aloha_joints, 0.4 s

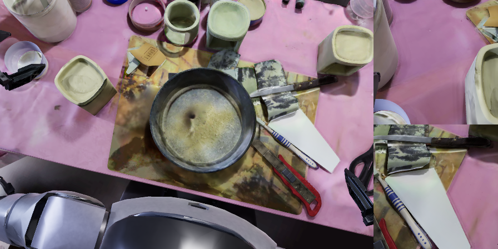R joints 15 -38 -63 -47 11 73 84, 172 -268 194, 71 36 -60, 44 -90 -2, 81. L joints 3 60 50 -1 -13 45 -82, 232 338 180, 68 -41 -61, -49 -87 4, 81. Camera 82 14 729, 16 4 -99, 23 -97 0
[0.057, 1.046, 0.873, -0.010, -0.223, 0.785, -1.439, 1.00, 0.265, -0.660, -1.101, -0.819, 0.186, 1.268, 1.471, 1.00]

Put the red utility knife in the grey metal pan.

[0.057, 1.046, 0.873, -0.010, -0.223, 0.785, -1.439, 1.00, 0.331, -0.637, -0.909, -0.656, 0.167, 0.924, 1.413, 1.00]
